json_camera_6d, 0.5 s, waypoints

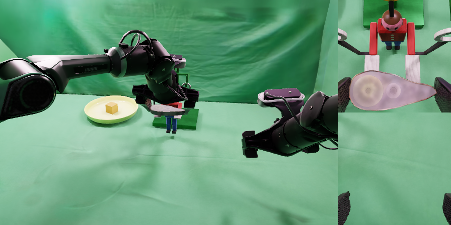R 219 75 673, -8 31 95, 99 -6 11, 99. L -3 -12 816, 7 51 86, 98 10 -14, 92. Camera 511, 0 -88 -47
{"right": {"position": [0.219, 0.075, 0.673], "rotation": [-0.087, -0.948, 0.307, 0.993, -0.057, 0.107], "gripper": 0.099}, "left": {"position": [-0.003, -0.012, 0.816], "rotation": [0.156, -0.856, 0.493, 0.985, 0.098, -0.143], "gripper": 0.092}}

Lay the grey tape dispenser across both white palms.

{"right": {"position": [0.219, 0.075, 0.673], "rotation": [-0.087, -0.948, 0.305, 0.993, -0.056, 0.108], "gripper": 0.100}, "left": {"position": [0.001, -0.015, 0.833], "rotation": [0.151, -0.856, 0.495, 0.986, 0.095, -0.137], "gripper": 0.087}}
